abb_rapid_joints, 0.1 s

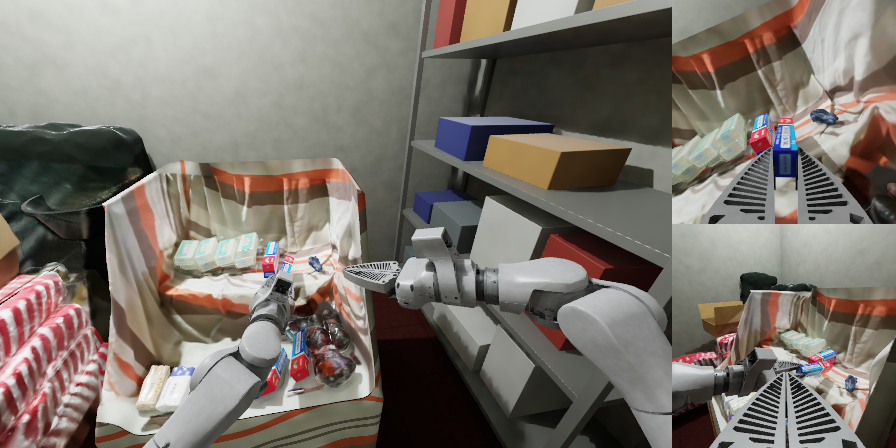R joints -50 -31 3 -136 28 -50 45, 493 2 218, 46 85 -26, 88 -48 0, 0. L joints 52 24 24 -120 -8 43 27, 655 188 65, 96 8 -27, -4 -91 -40, 28. Base. Camera 37 27 566, 89 0 -46, 1 -100 0
T_ROB_R: MoveAbsJ [-50.4,-31.3,3.1,-136.1,28.0,-50.4,45.4], vmax, fine, tool0;
T_ROB_R: g_MoveTo 0.0;
T_ROB_L: MoveAbsJ [52.0,24.3,24.0,-120.3,-7.9,43.0,27.2], vmax, fine, tool0;
T_ROB_L: g_MoveTo 28.5;
Set_base [0.0,0.0,0.0];

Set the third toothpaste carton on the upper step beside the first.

T_ROB_L: MoveAbsJ [48.8,19.7,22.4,-109.7,-8.2,33.5,25.8], vmax, fine, tool0;
T_ROB_L: g_MoveTo 23.7;
Set_base [-0.1,0.0,0.0];
